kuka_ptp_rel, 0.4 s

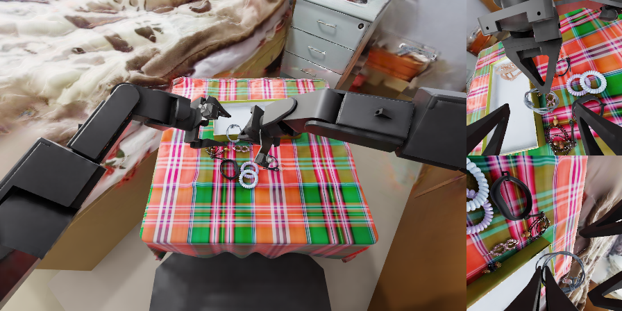R joints -56 29 85 -92 48 35 -16, 546 0 108, 20 65 -73, 7 74 67, 4. L joints 33 -25 -33 83 1 -69 -7, 543 48 140, 11 -82 -56, -92 13 -37, 74. Torso joints 160. Base. Camera 217 25 568, 50 0 -86, 0 -100 0

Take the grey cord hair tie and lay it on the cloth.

R: PTP_REL {A1 -0.06, A2 0.00, A3 0.00, A4 0.05, A5 0.00, A6 0.00, A7 0.00}
R: GRIP(0.0)
L: PTP_REL {A1 0.38, A2 -0.01, A3 -0.57, A4 -0.80, A5 -1.02, A6 0.70, A7 1.04}
L: GRIP(73.8)
